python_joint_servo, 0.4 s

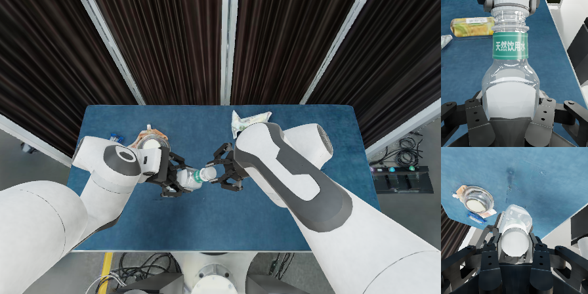R joints 16 -11 3 -147 64 131 -4, 402 12 246, -1 70 -72, -93 -26 -25, 35. L joints 28 -3 -32 -151 -66 127 93, 400 93 163, 1 -71 -70, -100 -1 0, 56. Camera 189 -9 913, 40 0 -92, 3 -100 1
right.servo_j([0.272, -0.196, 0.056, -2.573, 1.114, 2.295, -0.072])
right.gripper.move(0.035)
left.servo_j([0.485, -0.060, -0.555, -2.629, -1.158, 2.216, 1.626])
left.gripper.move(0.056)

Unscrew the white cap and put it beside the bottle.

right.servo_j([0.291, -0.197, 0.034, -2.577, 1.125, 2.294, -0.497])
right.gripper.move(0.000)
left.servo_j([0.489, -0.049, -0.551, -2.626, -1.150, 2.221, 1.631])
left.gripper.move(0.016)
